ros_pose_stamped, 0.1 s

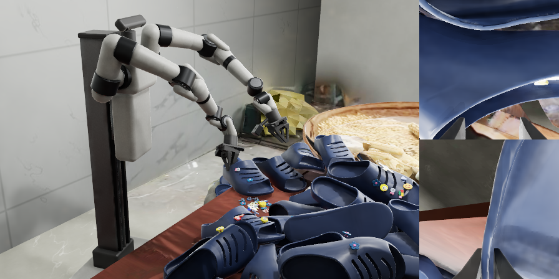R 370 76 59, 16 -59 -79, 75 59 -29, 7. L 551 247 147, 48 -1 -88, -59 74 -33, 33. Camera 934 -1642 844, -33 88 -34, 94 35 0
right_pose: {position: {x: 0.3696, y: 0.0764, z: 0.0591}, orientation: {x: 0.374, y: 0.870, z: -0.253, w: 0.198}}
right_gripper: {position: 0.0067}
left_pose: {position: {x: 0.5508, y: 0.2472, z: 0.1471}, orientation: {x: -0.349, y: 0.904, z: -0.094, w: 0.227}}
left_gripper: {position: 0.0326}

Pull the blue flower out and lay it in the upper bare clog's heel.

right_pose: {position: {x: 0.3697, y: 0.0764, z: 0.0593}, orientation: {x: 0.373, y: 0.870, z: -0.253, w: 0.199}}
right_gripper: {position: 0.0000}
left_pose: {position: {x: 0.5333, y: 0.2017, z: 0.1583}, orientation: {x: -0.374, y: 0.904, z: -0.064, w: 0.199}}
left_gripper: {position: 0.0321}
